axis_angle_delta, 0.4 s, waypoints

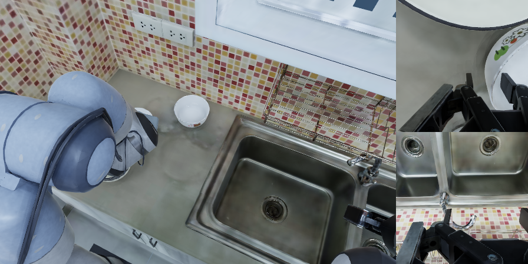R 347 -303 379, 44 0 -90, 0 100 0, 88. L 478 383 53, 32 7 -95, 46 86 22, 42. Camera 65 -30 962, 48 22 -85, 42 -91 0

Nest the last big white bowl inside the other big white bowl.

left position: -0.6 -0.3 2.0; rotation: -0.72 0.24 0.65 0.7; gripper: 4.2
